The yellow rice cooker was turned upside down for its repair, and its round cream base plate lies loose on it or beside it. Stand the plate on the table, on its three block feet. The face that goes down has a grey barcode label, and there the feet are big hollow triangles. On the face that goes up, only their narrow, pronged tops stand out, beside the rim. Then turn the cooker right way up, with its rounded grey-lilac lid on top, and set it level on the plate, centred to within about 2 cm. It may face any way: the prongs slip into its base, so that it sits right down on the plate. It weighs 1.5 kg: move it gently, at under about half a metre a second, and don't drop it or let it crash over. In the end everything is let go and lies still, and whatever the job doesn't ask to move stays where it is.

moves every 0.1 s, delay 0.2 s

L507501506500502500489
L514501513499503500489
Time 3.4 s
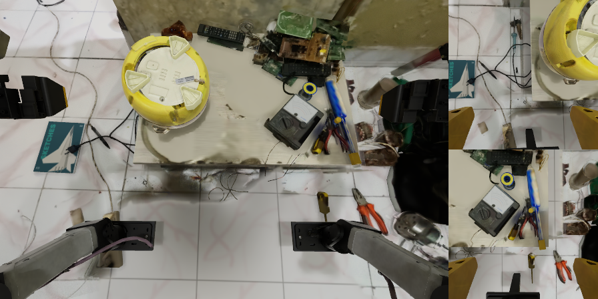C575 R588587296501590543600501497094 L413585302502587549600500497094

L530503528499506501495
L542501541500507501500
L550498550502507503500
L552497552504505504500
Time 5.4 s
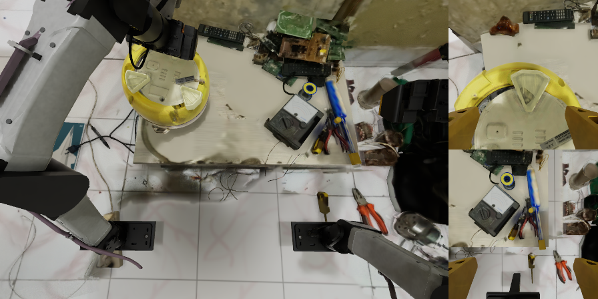C575 R588587296501590543600501497094 L468597346498581559597517480084

L502498502
hold
hold
hold
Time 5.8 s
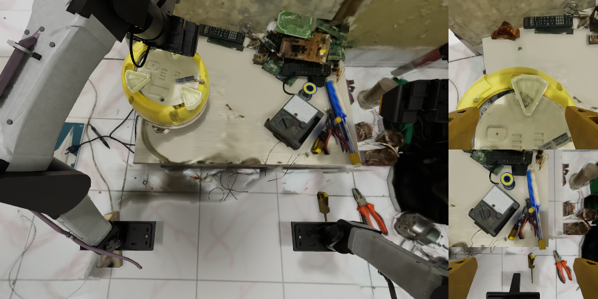C575 R588587296501590543600501497094 L469596347499580560597516481084

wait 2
L501507503499502501500
L503513506498503501500
L505522510496505502500
L505527511495507503500
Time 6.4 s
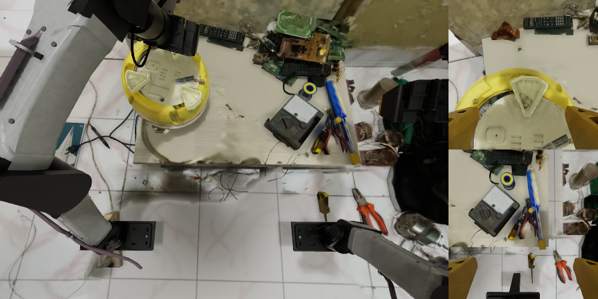C575 R588587296501590543600501497094 L470597348499579561597516481084

L504526511495507503500
L503517507496506501500
L501513505498505500500
L500509506499504499500
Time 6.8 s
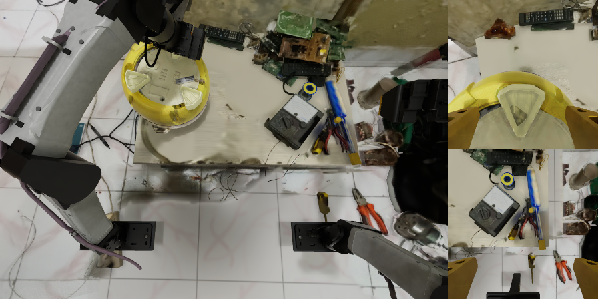C575 R588587296501590543600501497094 L472605351499582557595519476084

L498512505498503500500
L496516503496503501500
L495517503496502501500
L494519503496502501500
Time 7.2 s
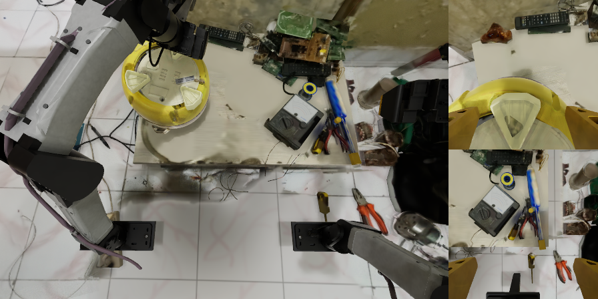C575 R588587296501590543600501497094 L474605353501580560595518474084

L494518504496502501500
L493519502495501501500
L493517501495501501500
L494514500496501501500
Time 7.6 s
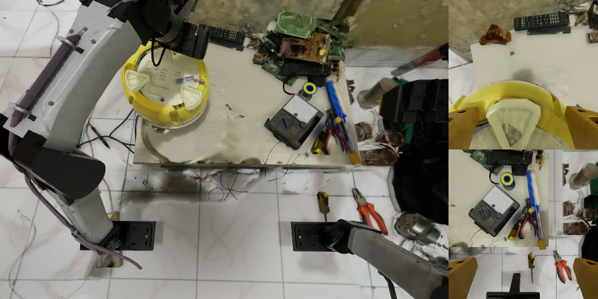C575 R588587296501590543600501497094 L474607354501581559595518473084

L494512500496501501500
L494511500496501501500
L494511500497501501500
L494509499497501500500
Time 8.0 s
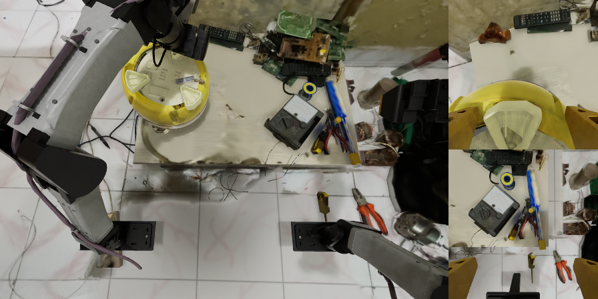C575 R588587296501590543600501497094 L474608355501581559595518473084

L494508499497501500500
L496504498
L498503498
L498502498
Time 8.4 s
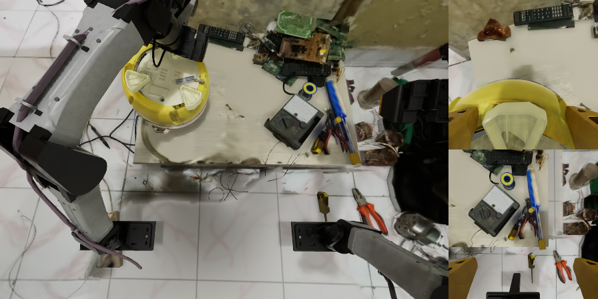C575 R588587296501590543600501497094 L473610355501582557594518472084

L497502498
L498502499
L498502499
L498502499
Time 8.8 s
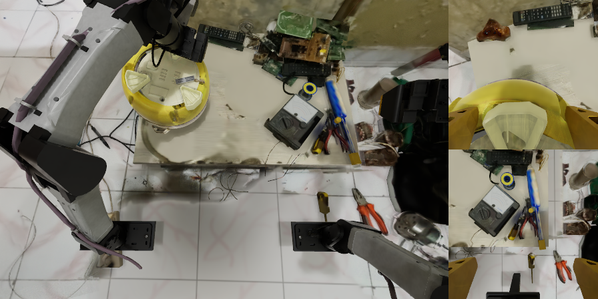C575 R588587296501590543600501497094 L473610355501582557594518471084

L498502499
L498502499499499501460
L498502499499499501460
L502503498499500500460
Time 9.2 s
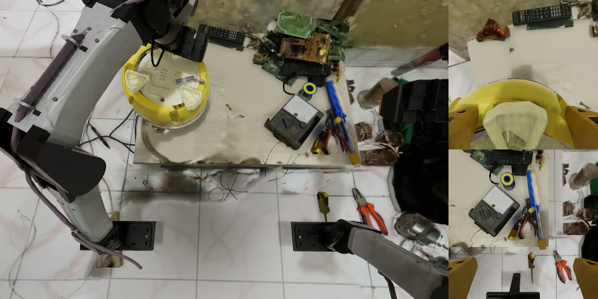C575 R588587296501590543600501497094 L472610355501582557594518472064

L503503498499500500460
L503503498499500500460
L503503498499500500460
L503503498
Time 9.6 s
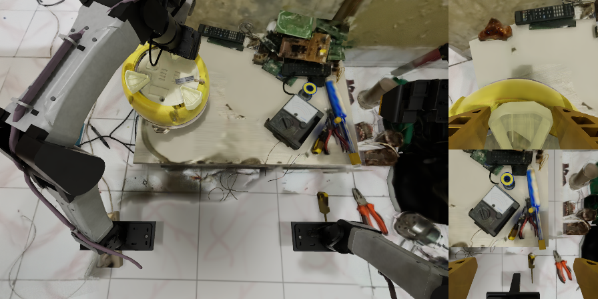C575 R588587296501590543600501497094 L471610355501582557594518472059

L503503498
L502502499
L502502499
L502502499
L502502500
L502502499
L502502499
R493500504501501504490 L502498499
R486500508503502507490 L502493499
R468498518506505516494 L509478504503500494490
R450497527508506525500 L516463512508500488490
R437494530508508534500 L531443522515500476490
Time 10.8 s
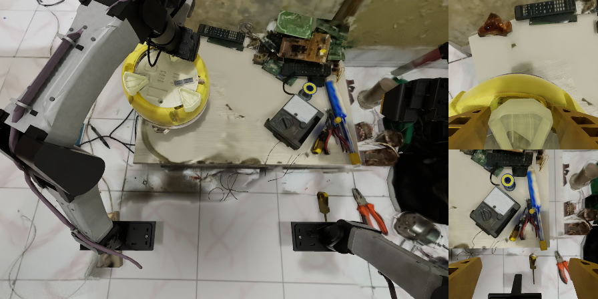C575 R586587299498589546600504495084 L471610353500584554594518472060

R431492530506510539500 L540426526520501466490
R428490529502510543500 L545417531523502457490
R426488527499509545500 L545417531521505453490
R426486524496507546500 L540419529518509450490
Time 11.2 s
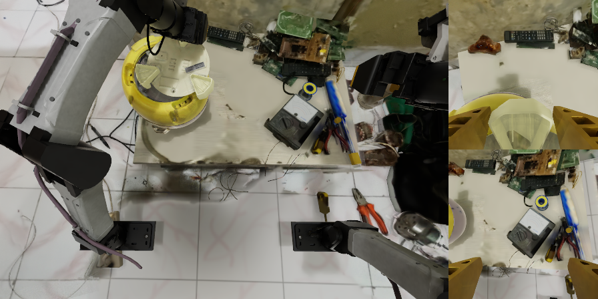C575 R567584311475578558593536493084 L482597361522572566596495473060

R426484521493506547500 L537419529517513449490
R427482518490503547500 L532431525514518450490
R428481516487501547500 L528443522512523453490
R429481514484499548500 L520457513509527457490
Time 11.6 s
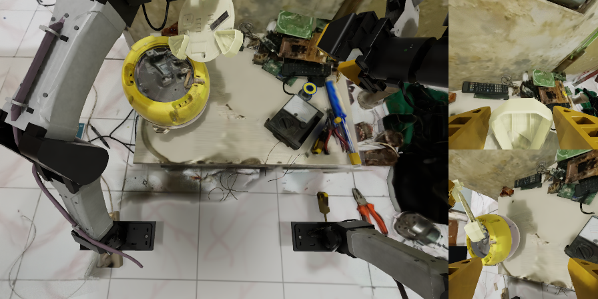C575 R544578322448557564569572492084 L494574375557534575579454460060

R430481513481496548500 L513471507506530461490
R435484512478494546500 L507483497502531466490
R440488511477492544500 L503490490500532470490
R455495506478492535500 L502494486497527478490
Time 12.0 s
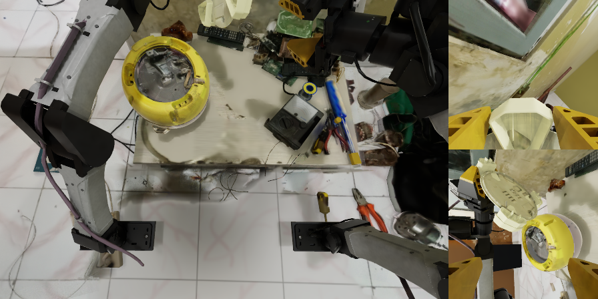C575 R523569331425527560528596491084 L498562382580489559540435435060

R469501502479493525500 L501494485495521485490
R483503499484495515500 L500488487497513491490
R490502497490496508500 L499480488501507495490
R493501496494497504500 L497477491504503497490
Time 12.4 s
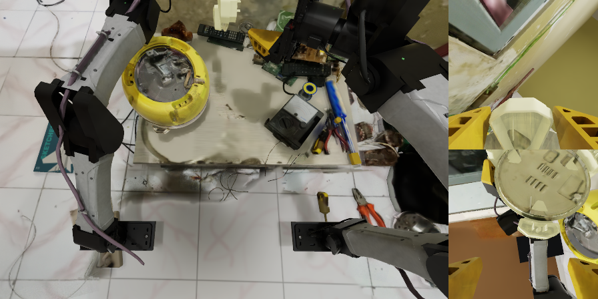C575 R512567335417511554498597477084 L500566380588476541511426433060

R494501497497497502500 L496476493506501497490
R494501497498497502500 L495476494507500497490
R495501497 L495476495508499497490
R496501498 L495479496507499498490
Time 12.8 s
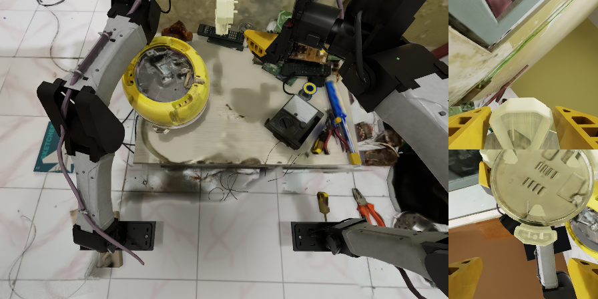C575 R511567334416511553495596473084 L500565379589476538507424435060

R497501499 L496485497505499499490
R498502500 L497492499503499499490
R499501500 L499498500
hold
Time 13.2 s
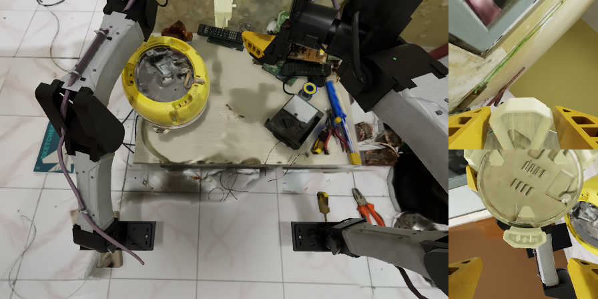C575 R510567334415510551495596472084 L499560378588472537506428431060

hold
hold
R495500503500500499500
R490500506499499498500
R484500510498498497500
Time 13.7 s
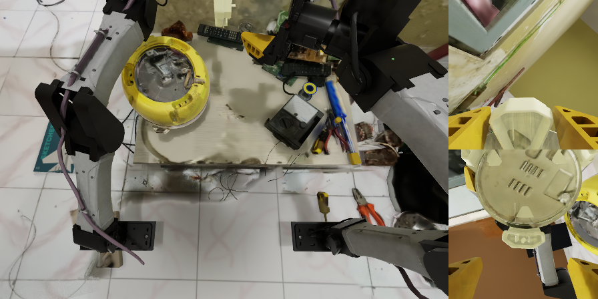C575 R510568334414511551495596472084 L499560378588471537506428431060

R483493513500498497500
R484486512502499498500
R490484508504500499500
R493486507504501499500
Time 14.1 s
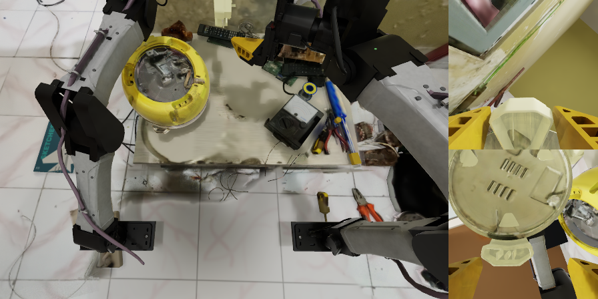C575 R504572337413517546499594465084 L499560378588471537506428430060

R494488507504501499500
R493489508504501499500
R494490508504502499500
R497489507504502499500
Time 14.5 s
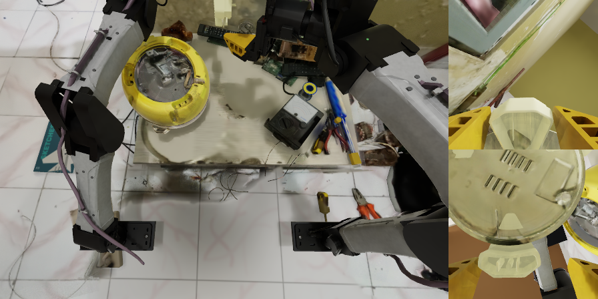C575 R500571338412517544500594465084 L498560378588471538506428431060

R496490507503502499500
R495490508503502499500 L502500499
R496490507504503500500
R499490506504503500500
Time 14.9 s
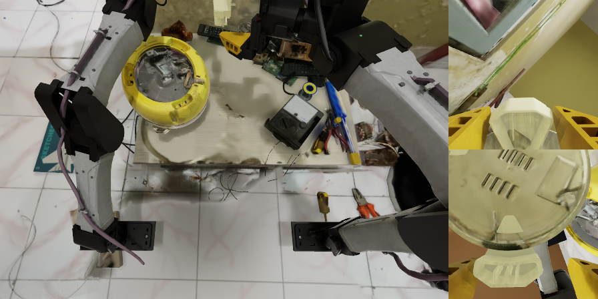C575 R498571339412517544501594465084 L498560378588471538506428431060

R501489505504503500500
R502490505503503500500
R502490505503502500500
R502490505503502500500
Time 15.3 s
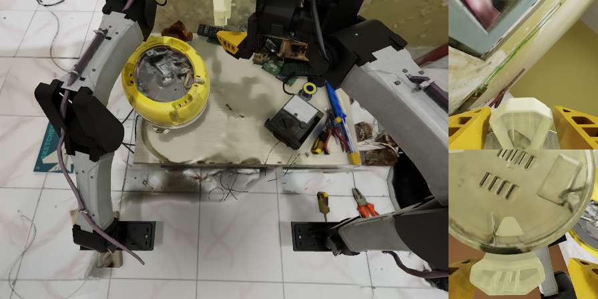C575 R498571339412517544501594465084 L498560378588471538506428431060

R501490504503502500500
R502493502
R501496501
hold
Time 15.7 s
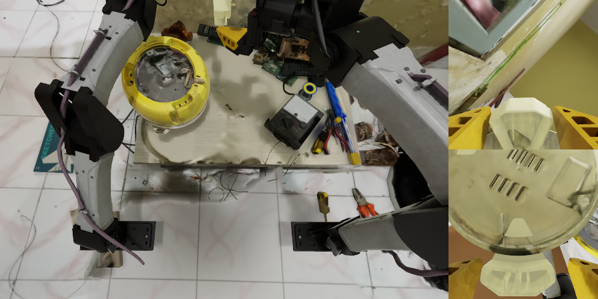C575 R498569340413516546500595467084 L498560378588471538506428431060

hold
hold
hold
hold
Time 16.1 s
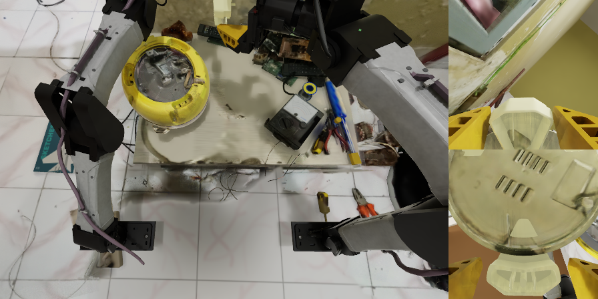C575 R498569341413516547500595468084 L498560378588471538506428431060

R500500500500500500460
R500500500500500500460
R500500500500500500460
R500500500500500500460
R500500500500500500460
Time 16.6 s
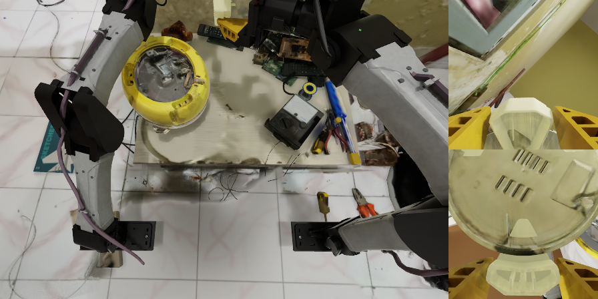C575 R498569341413516547500595468060 L498560378588471538506428431060

R500500500500500500460
hold
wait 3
L500500500500500500535
L500500500500500500535
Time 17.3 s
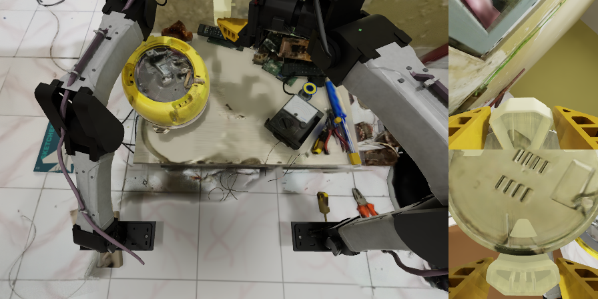C575 R498569341413516547500595468060 L498560378588471538506428431060

L500501500500500500528
L500502501
L500503501
L500502501
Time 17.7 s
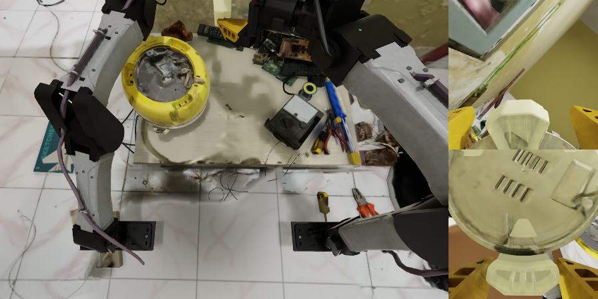C575 R498569341413516547500595467060 L498559378588471538506429430093

L500503501
L497503499
L495505498
R500502500 L484510495500500502500
R500504500500501498490 L474511491500499503500
R500523498500505490490 L458512493507495511500
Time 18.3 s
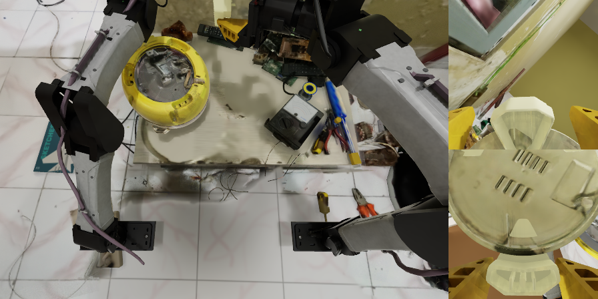C575 R498569341413516547500595467060 L498564379588472538507428431093

R502537497501509483490 L448513497513492518500
R507557494502512473490 L439521502519490526500
R514571492502514466490 L438527502524490532500
R523573491504513460490 L438528495527494533500
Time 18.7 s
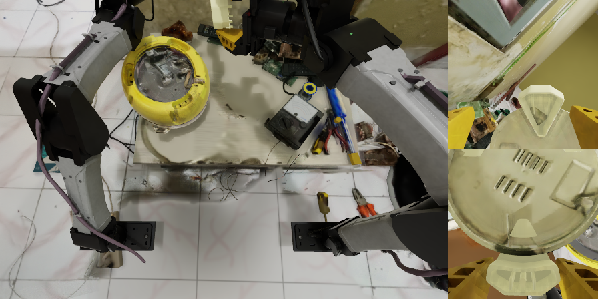C575 R497581340419531550512592463060 L483576382588485545522429434093

R530567492507511458490 L438524490530497533500
R533565493508506455490 L437521484530500531500
R535568493507503453490 L436519480529501530500
R532574493506497451490 L438519474527503528500
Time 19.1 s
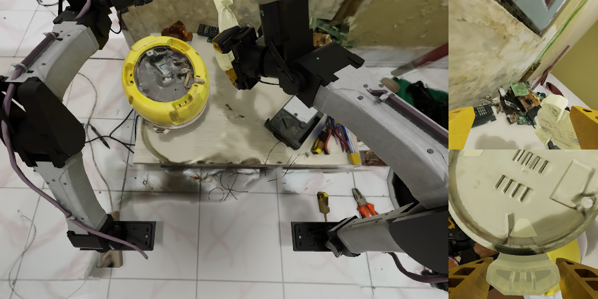C575 R501606336444562555546578459060 L461593385585508552548448430093

R530585493504493449490 L439519470526505526500
R528593489502488447490 L443520464526507524500
R526592486501484446490 L446521460525509523500
R523581486501482451490 L452523454524510521500
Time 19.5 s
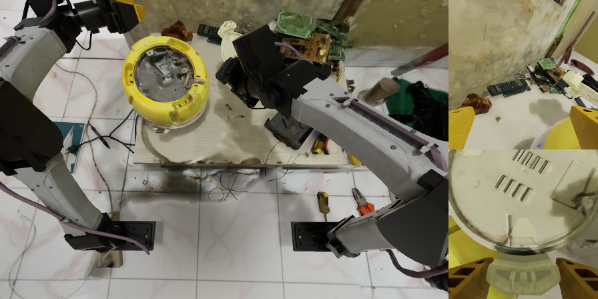C575 R506629333474579555580550467060 L438607379581523554559469425093

R521572486502482456490 L457523451525512519500
R520555490502487469490 L469525445525515517500
R517542494502493479490 L477527442526517515500
R516530497501498487490 L493528440528520511500
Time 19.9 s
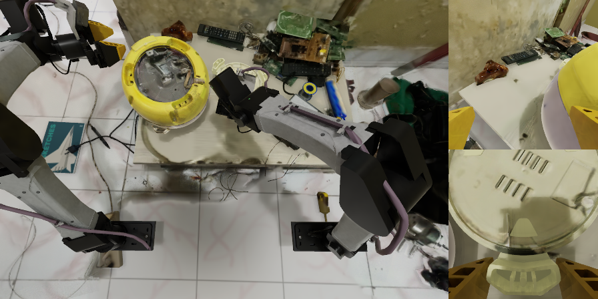C575 R509653328498586552598511485060 L421623364580533550557484420093

R514525497501500492490 L505529441529521509500
R512521495500501494490 L520526445530522505500
R512519494499501495490 L529526448528522502500
R511515494499501495490 L528517460525518499500
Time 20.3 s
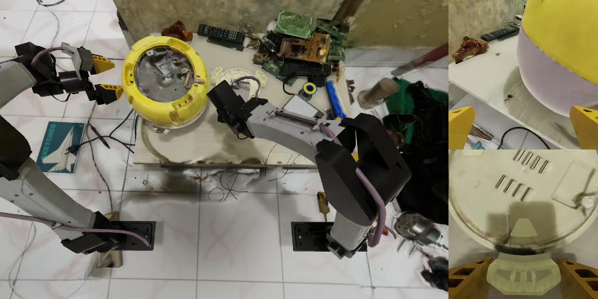C575 R510659329502584553599505489059 L421638345585534539542499409093

R511512493499501496490 L524513472521514498500
R511511494499502496490 L518507484515509497500
R511510494499502496490 L513502490510505496500
R510509494499502496490 L509498494506503495500
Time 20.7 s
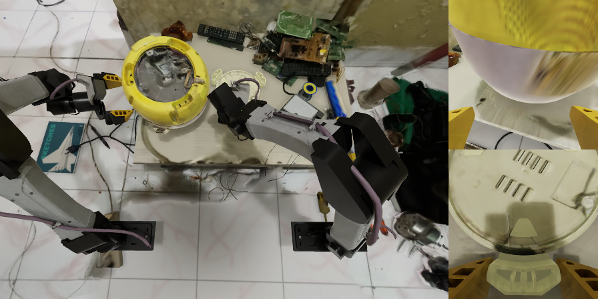C575 R510660329502584553599504489059 L426644335590530530527516405093

R510510494499502496490 L507498495503501495500
R508508495499502497490 L507498496502501495500
R506507495 L506497496501500495500
R505507496 L506498497501500496500
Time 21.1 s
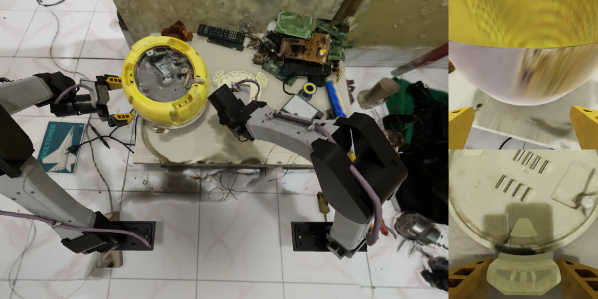C575 R511661329505584554599502489060 L427644334591529530525520405093

R505507496 L504499498
R505507496 L502498499
R505507496 L500498500
R505507496
